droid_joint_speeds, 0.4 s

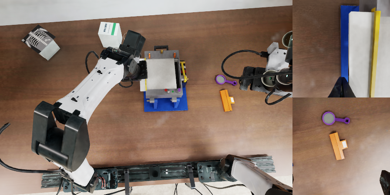R joints -17 74 75 -71 -1 -3, 268 -327 241, 34 -9 -94, -26 -97 0, 93. L joints -26 109 83 -46 2 -26, 382 50 117, 25 -19 -95, -5 -98 18, 0. Camera 61 30 791, 31 -1 -95, -7 -100 -1

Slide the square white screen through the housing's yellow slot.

[0.00, 0.00, 0.00, 0.00, 0.00, 0.00, 0.00, -0.06, 0.03, 0.03, 0.02, -0.03, -0.07, 1.00]
